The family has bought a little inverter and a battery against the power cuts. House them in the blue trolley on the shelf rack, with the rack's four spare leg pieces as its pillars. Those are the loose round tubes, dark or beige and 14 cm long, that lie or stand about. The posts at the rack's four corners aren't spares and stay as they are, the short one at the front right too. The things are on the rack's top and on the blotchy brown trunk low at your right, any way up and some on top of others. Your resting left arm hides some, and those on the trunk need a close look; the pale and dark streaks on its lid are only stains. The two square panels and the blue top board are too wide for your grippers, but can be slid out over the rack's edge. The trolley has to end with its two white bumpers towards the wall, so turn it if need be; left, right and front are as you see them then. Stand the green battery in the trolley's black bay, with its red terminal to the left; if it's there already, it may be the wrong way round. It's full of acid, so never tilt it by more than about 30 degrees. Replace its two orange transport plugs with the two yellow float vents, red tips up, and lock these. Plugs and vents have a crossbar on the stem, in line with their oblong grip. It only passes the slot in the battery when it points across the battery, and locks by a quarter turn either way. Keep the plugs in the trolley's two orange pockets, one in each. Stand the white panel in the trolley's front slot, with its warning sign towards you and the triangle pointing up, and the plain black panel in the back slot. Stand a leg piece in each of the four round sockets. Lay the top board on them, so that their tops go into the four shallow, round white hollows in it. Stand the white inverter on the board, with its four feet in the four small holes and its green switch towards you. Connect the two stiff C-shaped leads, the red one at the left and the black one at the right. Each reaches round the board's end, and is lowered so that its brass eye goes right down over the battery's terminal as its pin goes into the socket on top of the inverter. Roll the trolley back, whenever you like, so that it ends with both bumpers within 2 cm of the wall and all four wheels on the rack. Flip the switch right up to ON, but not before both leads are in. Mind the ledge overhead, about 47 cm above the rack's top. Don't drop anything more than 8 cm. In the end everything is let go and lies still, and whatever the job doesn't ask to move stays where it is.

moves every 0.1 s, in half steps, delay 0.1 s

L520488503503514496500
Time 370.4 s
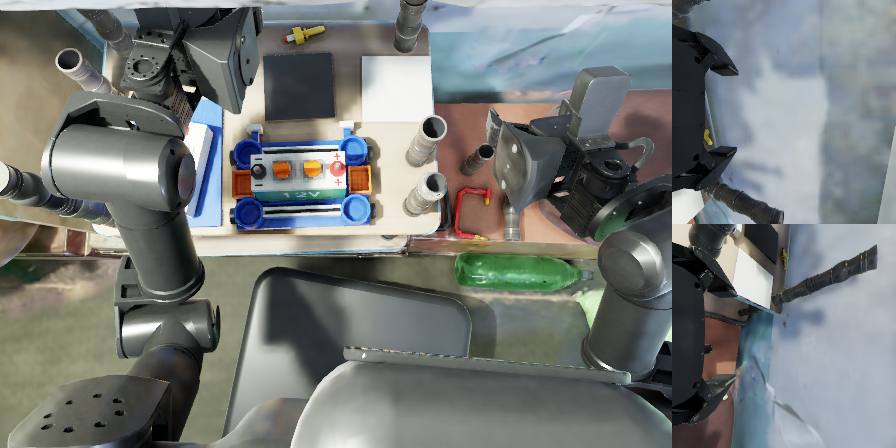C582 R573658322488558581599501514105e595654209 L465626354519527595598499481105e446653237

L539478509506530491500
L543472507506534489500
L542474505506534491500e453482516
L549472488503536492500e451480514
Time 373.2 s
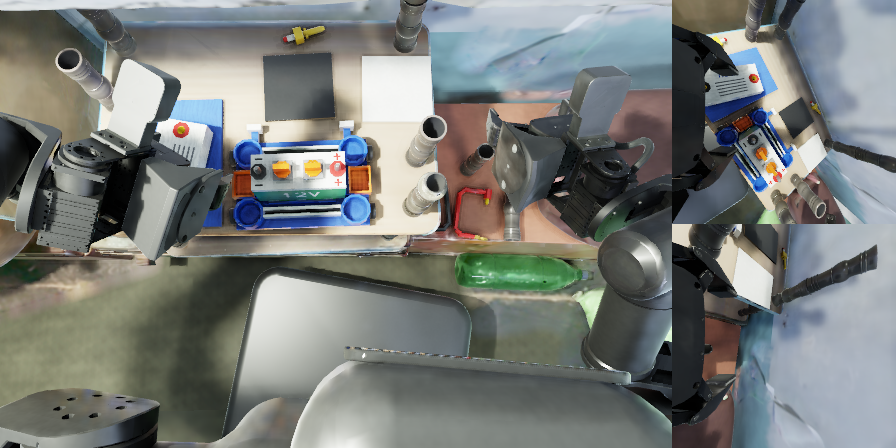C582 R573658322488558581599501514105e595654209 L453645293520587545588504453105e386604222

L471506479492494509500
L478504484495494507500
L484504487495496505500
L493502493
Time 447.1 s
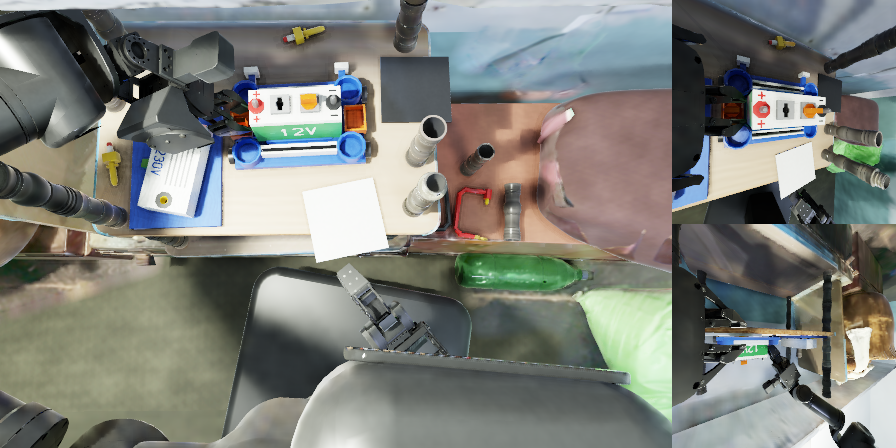C582 R505680257438500578500400500026e610644184 L464668318554584503504501400027e396577252

L477446502
L478448500
L486470500
L494490501
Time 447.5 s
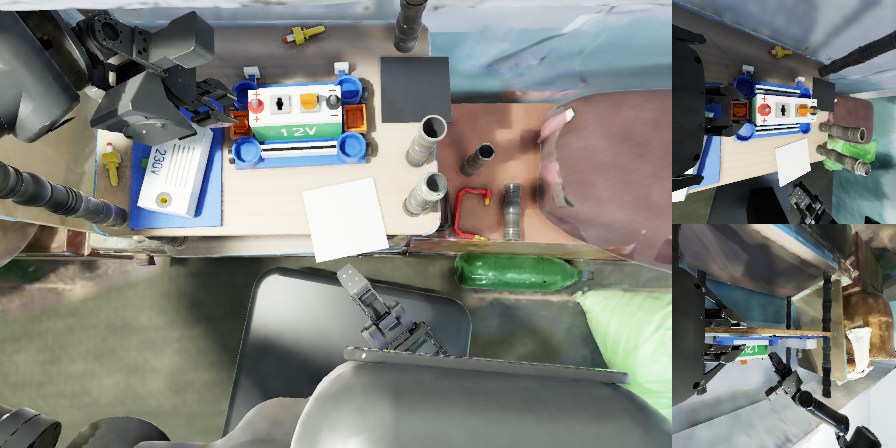C582 R505680257438500578500400500026e610644184 L461658318555584504505501400027e394575248

hold
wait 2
Le493528493
Le486556486
L504500501e489562484
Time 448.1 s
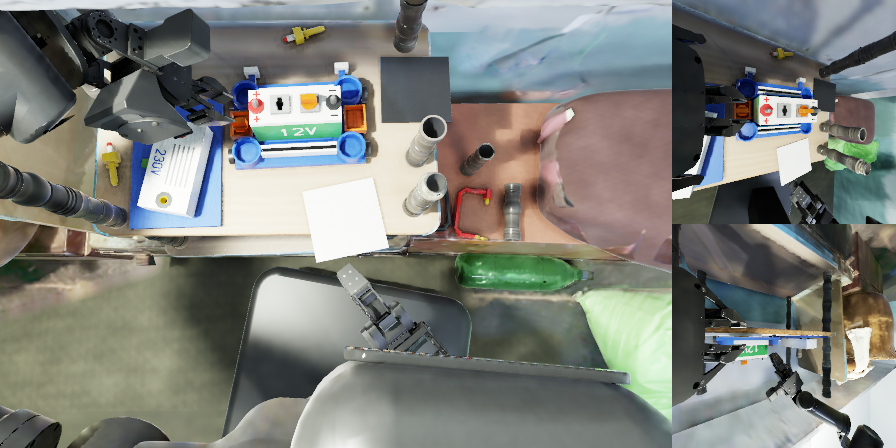C582 R505680257438500578500400500026e610644184 L460659318554584503505501400027e393578247

L504496501
L490502498
L480510497
L482510497
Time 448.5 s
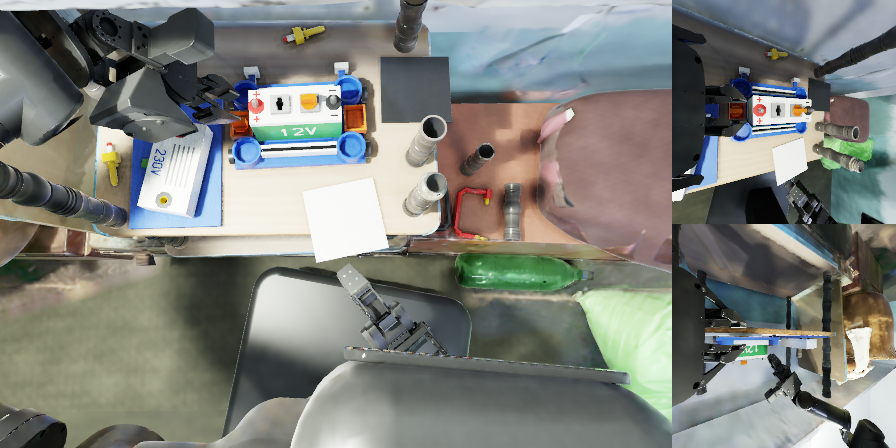C582 R505680257438500578500400500026e610644184 L462658319555583504504501400027e392583246

L490506498
L496500499
hold
hold
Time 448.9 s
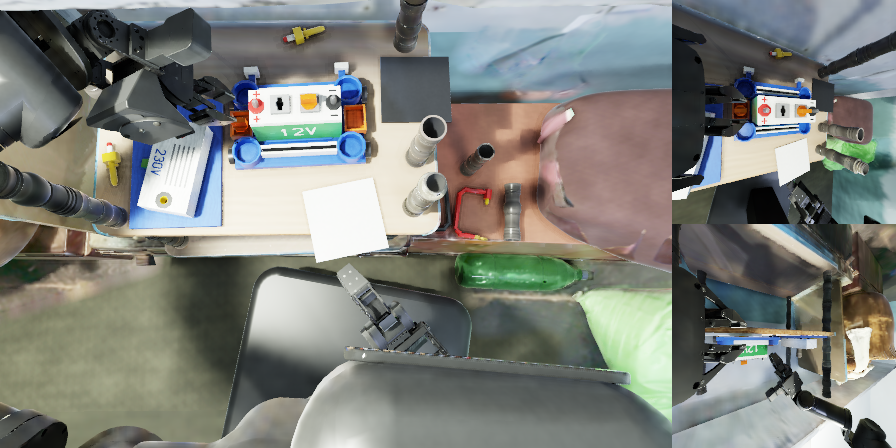C582 R505680257438500578500400500026e610644184 L461658318555584503505501400027e392584245

hold
hold
R495472495497484504500 L491500539500500498500
R488442490497468508500 L484500581501500494500
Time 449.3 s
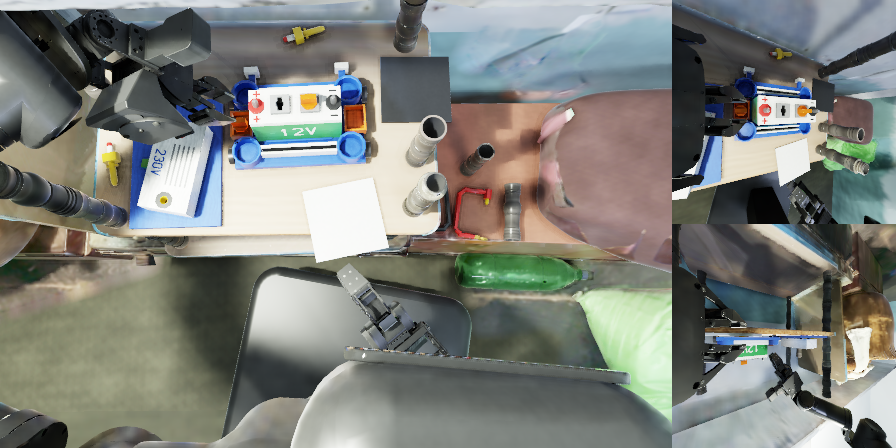C582 R504679256434501575501400502026e613642186 L460659320555583503504501400027e394585248

R489420492499462508500 L497510603499490496518
R487418494501462508500 L514522600494480499518
R487420494503462509500 L537528591492480499513
R485422495503462507500 L546526587494482497500
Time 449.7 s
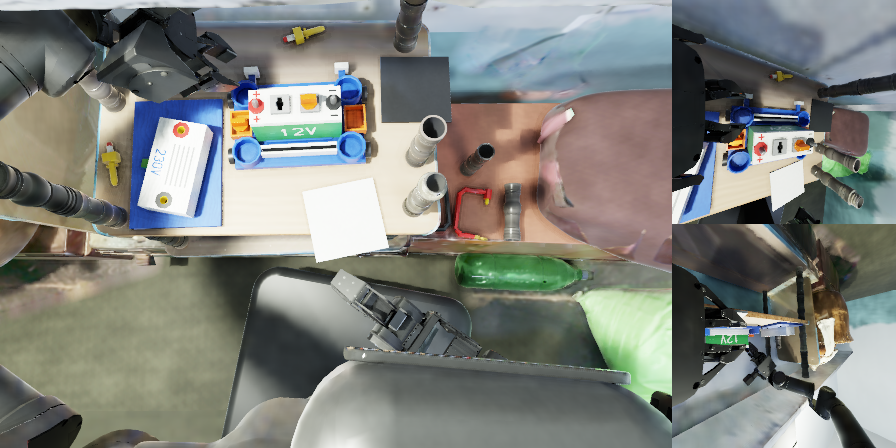C582 R501665253416498554507400506026e623636195 L463662340557582505513497401044e404587261

R483426495508462503500 L553526582498486498500
R482428497512462502500 L557524581502488498500
R480438497516464499500 L550520563504490501500
R480442499521466497500 L539514547504492503500
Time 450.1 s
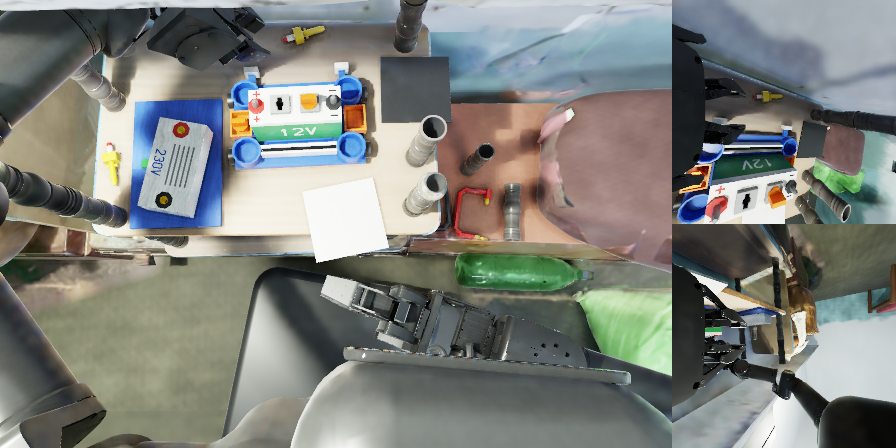C582 R497652250405495529506400503026e628632206 L475667355557582510521497402045e418591272

R476450498525468496500 L527510533503494505500
R476456500527470496500 L526508527
R473464502529472495500 L519506519502498502500
R475474504530474493500 L511504516
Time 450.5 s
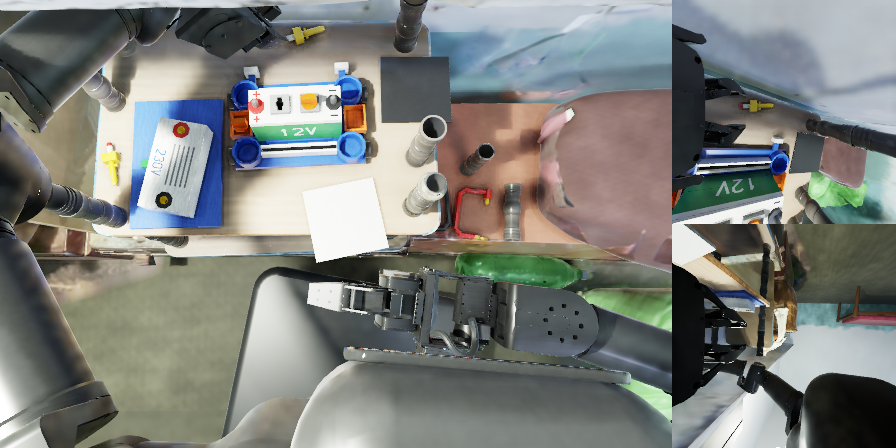C582 R492644247400495506504401488026e626631217 L480668360555583513524499403045e425592276

R475480504534476493500 L507502509
R475484504536478494500 L503502505
R475490504534480491500
R473494506534482490500
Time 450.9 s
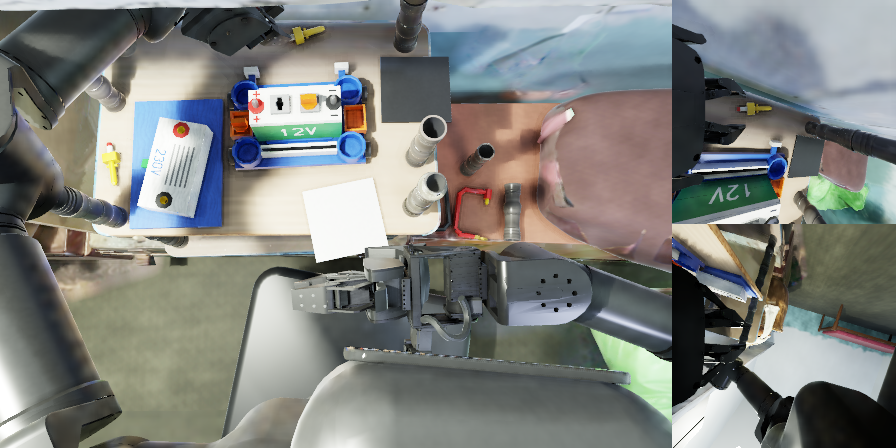C582 R487641247401501489503406466026e622632228 L480669361554583513525500403045e427593277

R474496508536482490500 L504498501
R474494508534480490500 L504498501
R476496512533480487500
R475496516535482486500
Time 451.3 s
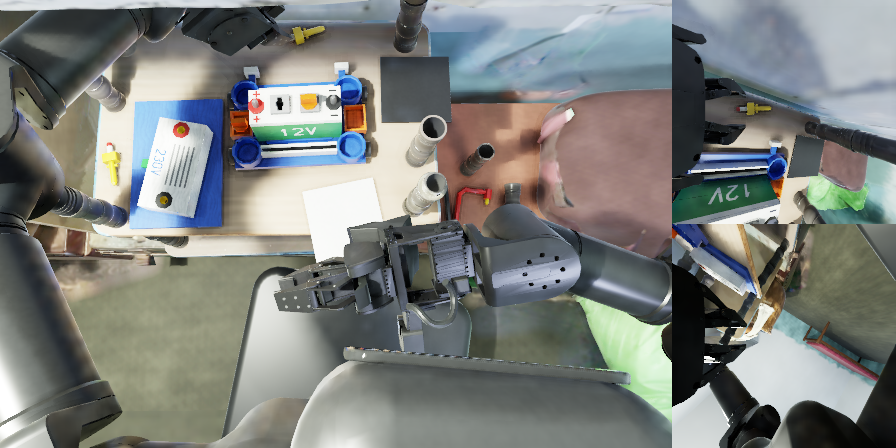C582 R482641247403513477502416446026e615631239 L480669361554583513524500403045e427593277

R476498524535484484500
R475498528533484483500
R477500541530484479500
R480500547531486475500
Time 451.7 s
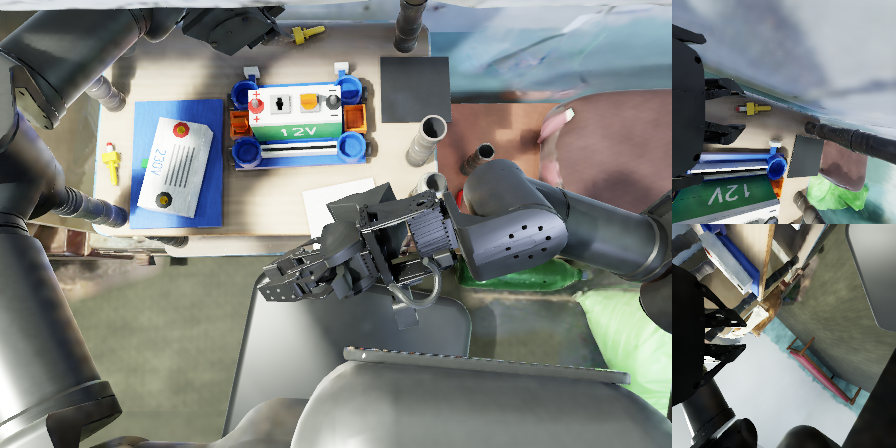C582 R478642252410531471499430429026e607626253 L480669361554583513524500403045e427593277

R485500566529492472500
R487502575525496470500
R498502595525500470500
R507500605527500470500
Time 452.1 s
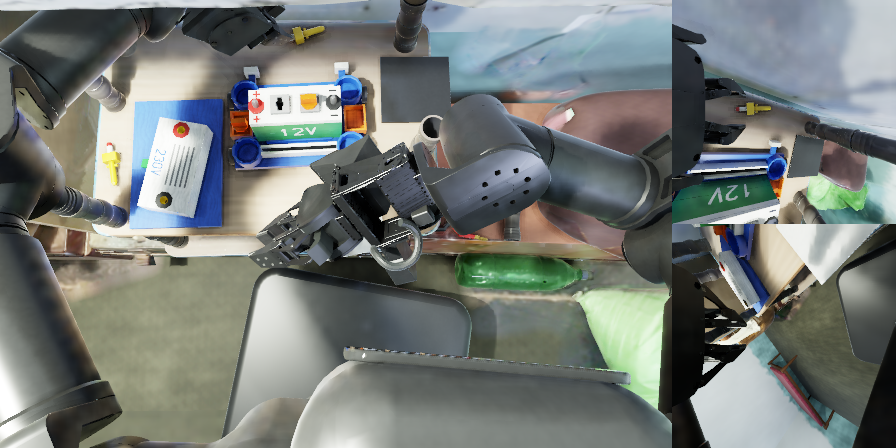C582 R476643266420554475489445417026e598614266 L480669361554583513524500403045e427593277

R523498615531502475500
R531496619534502479500
R539496618536504482500
R542492613535502484500
